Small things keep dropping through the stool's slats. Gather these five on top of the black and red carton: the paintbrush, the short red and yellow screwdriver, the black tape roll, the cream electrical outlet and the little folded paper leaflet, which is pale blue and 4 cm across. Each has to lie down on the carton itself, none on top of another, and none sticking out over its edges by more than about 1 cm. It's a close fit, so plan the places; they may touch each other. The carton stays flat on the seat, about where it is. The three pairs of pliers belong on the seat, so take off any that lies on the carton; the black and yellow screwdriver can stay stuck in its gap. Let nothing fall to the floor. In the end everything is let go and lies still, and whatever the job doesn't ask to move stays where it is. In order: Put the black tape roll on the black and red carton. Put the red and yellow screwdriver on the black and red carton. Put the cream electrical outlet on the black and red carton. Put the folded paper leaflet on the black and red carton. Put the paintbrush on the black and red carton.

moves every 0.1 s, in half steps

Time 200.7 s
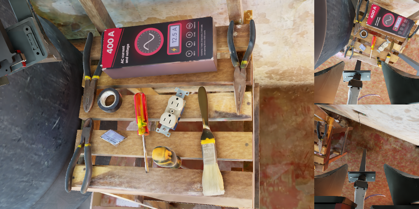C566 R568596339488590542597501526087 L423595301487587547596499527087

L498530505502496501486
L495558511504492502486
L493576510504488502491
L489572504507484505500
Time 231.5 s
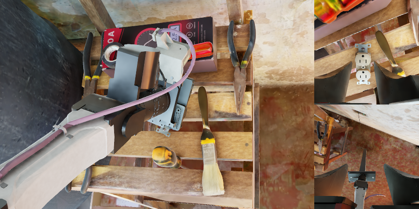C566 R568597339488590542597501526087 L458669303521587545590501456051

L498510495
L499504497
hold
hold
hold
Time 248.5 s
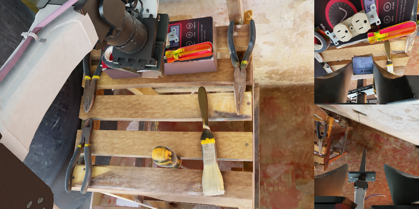C566 R568597339488590542597501526087 L453647318506597522598499480045

L561462570507474505500
L549470557507478503500
L548472554507478503500
L549472557505476504500
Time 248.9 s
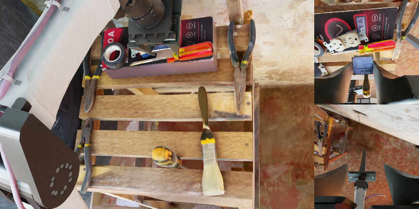C566 R568597339488590542597501526087 L461644326503598521599499490045

L557472564507476503500
L552480556507478503500
L541494542507480503500
L531504538509482504500
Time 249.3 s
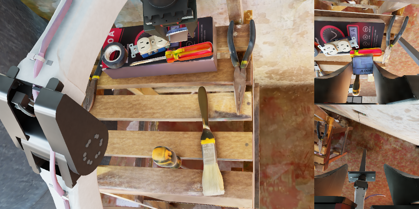C566 R568597339488590542597501526087 L468642331500598519600500500045

L529516543512486503500
L528522550512490503500
L527528553512492503500
L527532558514494504500
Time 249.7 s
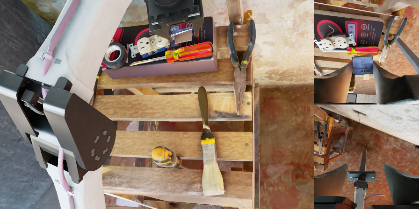C566 R568597339488590542597501526087 L470641330497598517600502507045

L525538561514496502500
L526542564514500502500
L528546567514502502500
L527548569516506503500
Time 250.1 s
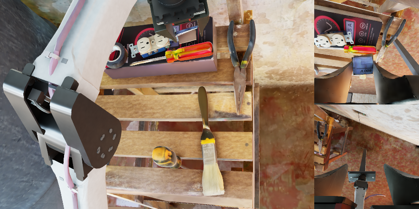C566 R568597339488590542597501526087 L472641330496599516599502513045

L522548569516508503500
L519548567516512503500
L518548569516512503500
L516548568516514503500
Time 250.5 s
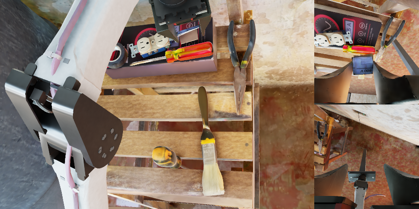C566 R568597339488590542597501526087 L472641330495599516599502514045

L516548568516514503500
L516548568516514503500
L516548568516514503500
L516548568516514503500
L500500500500500500500
hold
L502502505
L500502504
L501500503
L499500502
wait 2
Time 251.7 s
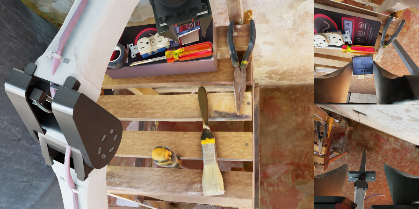C566 R568597339488590542597501526087 L473641329496599516599501514045

L498496504
L498496504
L501500507520504504500
L503504512534510506500
L503506523544514509500
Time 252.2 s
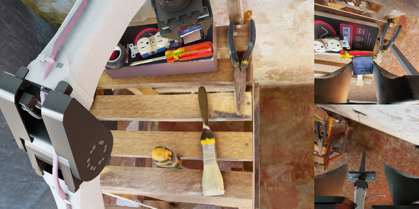C566 R568597339488590542597501526087 L473645332498596527599498514045

L502502529547518512500
L504500526546518514500
L503498519540516513500
L498492510533512514500
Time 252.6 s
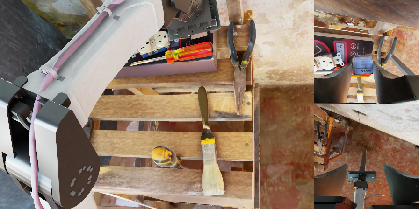C566 R568597339488590542597501526087 L475652338499588547600498505045

L494488504523508512500
L493482501516504509500
L495478502512502507500
L498476504511502505500
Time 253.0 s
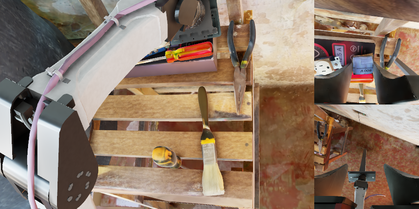C566 R568597339488590542597501526087 L475656338498587550600500503045

L498478504511502505500
L499482502511502505500
L499486502509502504500
L499486502509502504500
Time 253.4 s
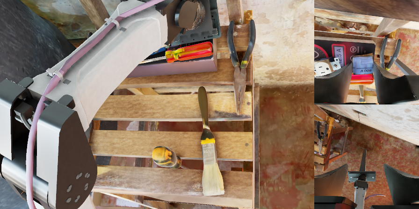C566 R568597339488590542597501526087 L475656338498586551600500503045

L499484502509500504500
L500484500507500505500
L499484502507500505500
L499484502507500505500
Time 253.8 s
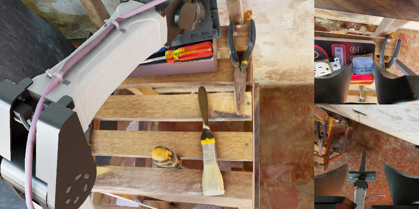C566 R568597339488590542597501526087 L475656338498586552600500503045

L499484502507500505500
L499484502507500505500
L499486502
L499486502
